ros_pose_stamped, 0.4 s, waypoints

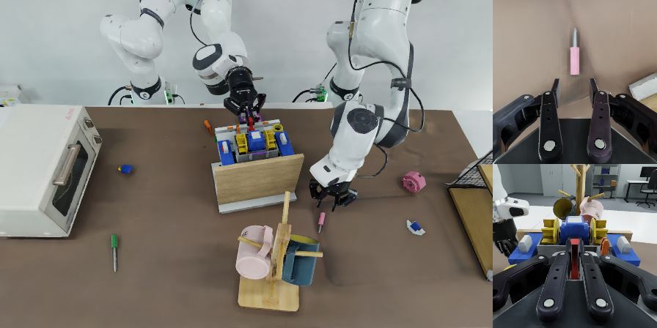R 416 0 238, 97 19 -13, 19 -98 1, 10. L 588 235 46, 11 -3 -99, -31 -95 0, 41. Camera 1031 -35 884, -58 3 -81, 1 100 2
right_pose: {position: {x: 0.4161, y: -0.0002, z: 0.2376}, orientation: {x: -0.749, y: -0.076, z: -0.656, w: 0.060}}
right_gripper: {position: 0.0099}
left_pose: {position: {x: 0.5878, y: 0.2354, z: 0.0456}, orientation: {x: 0.986, y: -0.159, z: 0.055, w: 0.008}}
left_gripper: {position: 0.0408}

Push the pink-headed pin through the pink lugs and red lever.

right_pose: {position: {x: 0.4159, y: -0.0003, z: 0.2374}, orientation: {x: -0.749, y: -0.076, z: -0.656, w: 0.061}}
right_gripper: {position: 0.0001}
left_pose: {position: {x: 0.5995, y: 0.2320, z: 0.0220}, orientation: {x: 0.986, y: -0.158, z: 0.057, w: 0.008}}
left_gripper: {position: 0.0405}
